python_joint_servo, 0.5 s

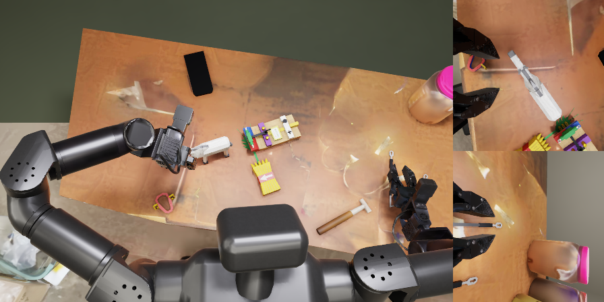R joints -72 -81 150 -92 -96 -56 -12, 370 -562 67, 86 -15 -50, -17 -99 0, 32. L joints -111 57 -122 -120 150 38 57, 362 188 180, 11 -3 -99, -30 -96 -1, 53. Camera 13 58 1315, 32 -1 -95, -1 -100 1
right.servo_j([-1.251, -1.420, 2.617, -1.607, -1.680, -0.975, -0.209])
right.gripper.move(0.032)
left.servo_j([-1.938, 0.991, -2.127, -2.090, 2.615, 0.670, 0.998])
left.gripper.move(0.053)

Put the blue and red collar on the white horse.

left.servo_j([-1.846, 1.209, -2.198, -2.312, 2.569, 0.295, 1.118])
left.gripper.move(0.055)
